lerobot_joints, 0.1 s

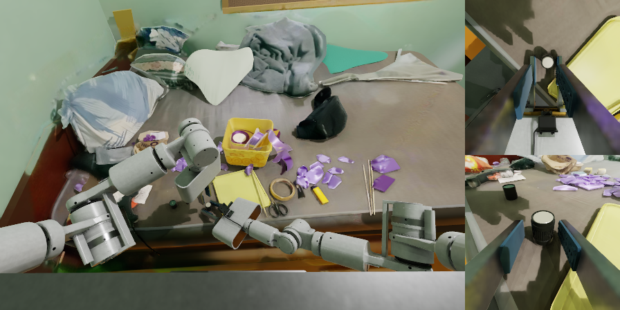R joints -58 95 8 -44 65 -10 -26, 435 102 18, 54 76 -37, 82 -58 0, 39. L joints -129 -108 149 -69 -25 103 -118, 437 109 96, 0 1 -100, 82 -57 0, 28. Torso joints 34. Base. Camera 57 0 765, 65 2 -76, 0 -100 -2
{"right_j1.pos": -58.2, "right_j2.pos": 94.7, "right_j3.pos": 7.8, "right_j4.pos": -43.7, "right_j5.pos": 65.4, "right_j6.pos": -10.1, "right_j7.pos": -26.1, "right_grip.pos": 41, "left_j1.pos": -128.9, "left_j2.pos": -107.7, "left_j3.pos": 148.6, "left_j4.pos": -68.7, "left_j5.pos": -24.7, "left_j6.pos": 103.4, "left_j7.pos": -118.0, "left_grip.pos": 29, "t1.pos": 33.8, "forward.pos": 0.0, "left.pos": 0.0, "turn_left.pos": 0.0}

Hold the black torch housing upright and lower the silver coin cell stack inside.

{"right_j1.pos": -59.9, "right_j2.pos": 93.2, "right_j3.pos": 11.1, "right_j4.pos": -47.2, "right_j5.pos": 66.6, "right_j6.pos": -8.2, "right_j7.pos": -31.3, "right_grip.pos": 41, "left_j1.pos": -128.9, "left_j2.pos": -107.7, "left_j3.pos": 148.6, "left_j4.pos": -68.7, "left_j5.pos": -24.7, "left_j6.pos": 103.4, "left_j7.pos": -118.0, "left_grip.pos": 29, "t1.pos": 33.8, "forward.pos": 0.0, "left.pos": 0.0, "turn_left.pos": 0.0}
